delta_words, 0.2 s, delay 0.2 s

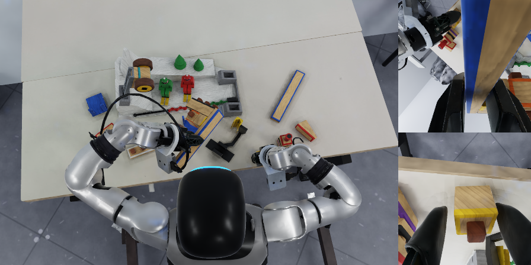R 187 992 246, -6 97 24, -97 0 -26, 44. L -4 839 253, 71 69 15, -64 54 54, 16. Camera 1013, 0 95 31, 100 0 0

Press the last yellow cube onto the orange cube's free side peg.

R left 1 up 1 ccw 1 close 27 L right 0 close 14
